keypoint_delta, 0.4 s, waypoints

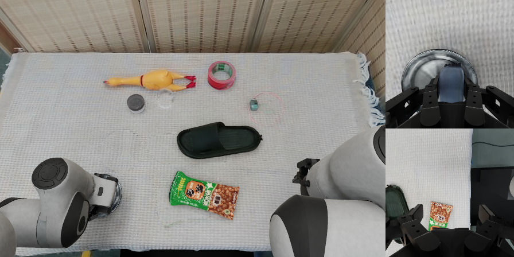R 230 592 99, 1 100 1, -5 1 -100, 85. L -283 851 147, 0 100 1, -14 1 -99, 32. Camera 893, 0 91 42, 100 0 0

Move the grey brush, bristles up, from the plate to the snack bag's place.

R499506510467498480472498522 L501455501507499530497500467
